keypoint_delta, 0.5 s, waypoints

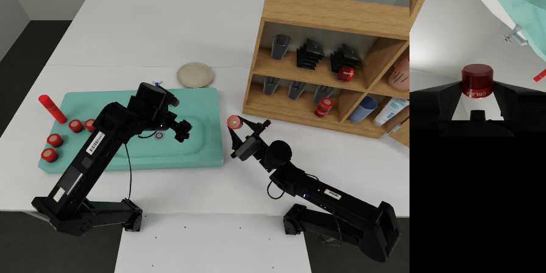R 103 626 459, -61 -12 79, -65 65 -40, 46. L -72 578 428, 51 71 49, -73 5 68, 67. Camera 837, 0 84 54, 100 0 0

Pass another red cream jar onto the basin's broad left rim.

R431469522454513471487510477 L544489505515481515512489499
